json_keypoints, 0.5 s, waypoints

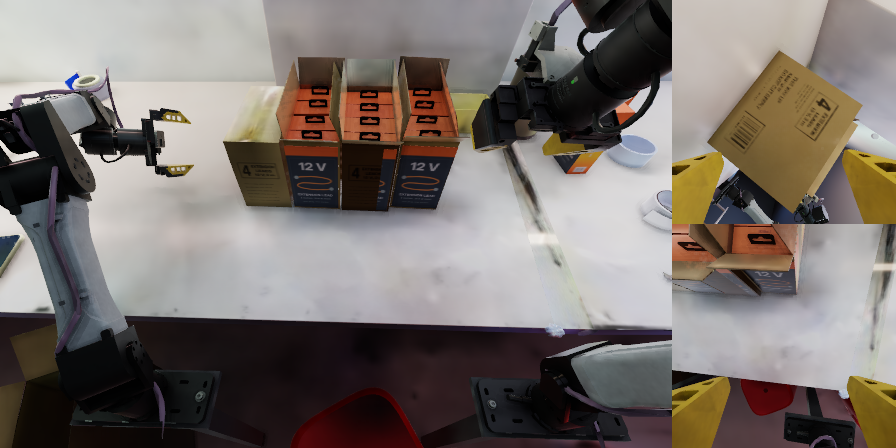R 262 -229 304, 39 12 -91, 7 -99 -10, 91. L 509 377 120, 41 -85 -35, 60 -4 80, 93. Camera -85 3 563, 63 3 -78, 3 -100 -1
{"right": {"points": [214.8, -243.7, 413.9, 257.8, -173.9, 310.1, 266.0, -284.3, 298.9]}, "left": {"points": [460.0, 478.7, 161.3, 542.7, 375.0, 165.1, 474.8, 379.3, 74.8]}}

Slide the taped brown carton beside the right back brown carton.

{"done": true}
